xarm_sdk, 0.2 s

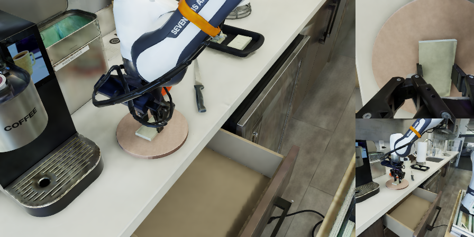R 537 184 226, -1 0 -100, 100 5 -1, 44. Camera 108 590 790, 47 -56 -68, -79 -61 -5
arm.set_servo_cartesian([537.3, 183.7, 225.6, -179.7, 0.1, 92.6])
arm.set_gripper_position(427)

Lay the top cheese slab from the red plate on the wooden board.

arm.set_servo_cartesian([537.2, 183.9, 225.6, -179.7, 0.1, 92.7])
arm.set_gripper_position(639)
